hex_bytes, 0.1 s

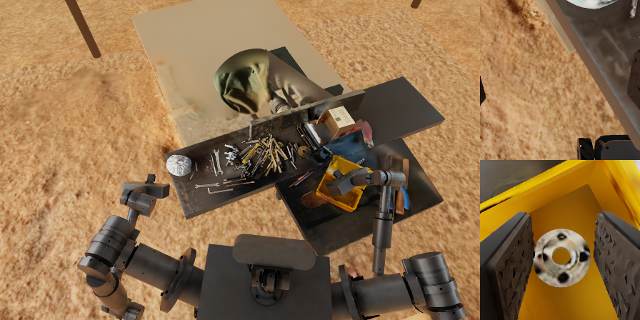R 395 1180 618, -25 89 39, 84 0 54, 30. L -342 1120 579, 6 83 56, 100 0 -10, 78. Camera 1240, 0 85 53, 100 0 0

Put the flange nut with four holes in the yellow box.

7E380383C800800800ACB800800800800800800000
